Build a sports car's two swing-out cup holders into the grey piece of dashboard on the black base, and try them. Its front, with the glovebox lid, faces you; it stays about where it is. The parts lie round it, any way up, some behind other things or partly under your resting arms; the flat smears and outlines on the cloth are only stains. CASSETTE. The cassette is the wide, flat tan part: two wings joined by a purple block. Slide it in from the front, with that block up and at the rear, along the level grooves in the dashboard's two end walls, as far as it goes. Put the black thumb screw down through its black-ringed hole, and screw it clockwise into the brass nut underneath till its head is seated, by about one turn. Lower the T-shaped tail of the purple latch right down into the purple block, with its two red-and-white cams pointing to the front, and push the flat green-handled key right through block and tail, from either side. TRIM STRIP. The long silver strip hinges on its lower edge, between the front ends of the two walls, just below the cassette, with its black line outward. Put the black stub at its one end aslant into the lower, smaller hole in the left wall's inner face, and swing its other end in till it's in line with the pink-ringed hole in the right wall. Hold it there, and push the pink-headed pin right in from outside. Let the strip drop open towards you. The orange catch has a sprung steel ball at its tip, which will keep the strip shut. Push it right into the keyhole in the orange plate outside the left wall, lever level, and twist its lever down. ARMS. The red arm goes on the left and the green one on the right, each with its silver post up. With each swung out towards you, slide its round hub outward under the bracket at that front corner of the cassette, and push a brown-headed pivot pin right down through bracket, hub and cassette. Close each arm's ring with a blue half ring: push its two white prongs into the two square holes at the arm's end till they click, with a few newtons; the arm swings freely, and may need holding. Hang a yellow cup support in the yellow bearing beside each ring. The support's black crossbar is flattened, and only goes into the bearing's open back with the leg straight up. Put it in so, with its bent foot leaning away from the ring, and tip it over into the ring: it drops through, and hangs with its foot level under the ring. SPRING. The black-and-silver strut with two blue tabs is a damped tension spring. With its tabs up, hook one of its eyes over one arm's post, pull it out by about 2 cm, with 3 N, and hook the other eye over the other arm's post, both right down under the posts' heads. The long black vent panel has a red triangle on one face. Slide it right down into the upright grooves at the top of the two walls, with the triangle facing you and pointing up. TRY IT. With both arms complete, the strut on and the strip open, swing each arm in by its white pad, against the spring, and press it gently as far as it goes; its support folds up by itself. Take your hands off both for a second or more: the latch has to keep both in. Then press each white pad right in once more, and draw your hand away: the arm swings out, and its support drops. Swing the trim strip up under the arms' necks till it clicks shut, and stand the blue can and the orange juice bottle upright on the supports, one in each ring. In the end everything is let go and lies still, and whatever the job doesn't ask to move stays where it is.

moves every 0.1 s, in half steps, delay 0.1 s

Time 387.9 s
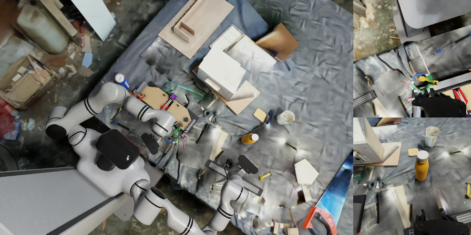C580 R574802242522593531572506431035e529736173 L491791277503600501444501583013e445709307

R555532463502516492500
R555530463502516492500
R553530464501514494500
R553532461501516494500
R553532464503516493500e490530504
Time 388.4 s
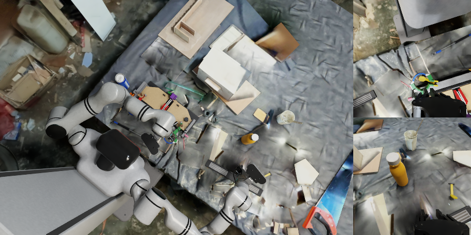C580 R588809233532590529562503422035e526741171 L491791277503600501444501583013e445709307

R550532463503514493500e492532505
R551532465503516493500
R548530467501514494500
R530520481501508497500
R523514488501506497500
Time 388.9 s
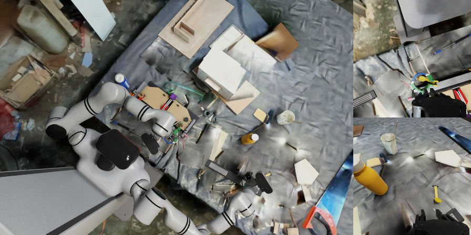C580 R601816224541587526552501415035e525746172 L491791277503600501444501583013e445709307

R525514487500506496500
R523516483501506497500
R519514488501506497500
R515512490502506499500
R513510494
